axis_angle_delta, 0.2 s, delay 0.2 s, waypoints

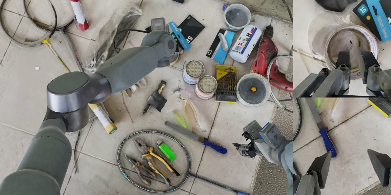R 405 -184 122, 18 40 -90, 89 -46 -3, 56. L 636 140 43, 35 -2 -94, 39 -91 16, 12. Camera 110 28 1452, 23 8 -97, 34 -94 0

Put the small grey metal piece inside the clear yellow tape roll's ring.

right position: 0.0 0.0 0.0; rotation: -0.32 -0.13 0.94 0.7; gripper: 5.7
left position: -2.7 -2.6 3.4; rotation: 0.09 0.21 -0.97 14.9; gripper: 1.2
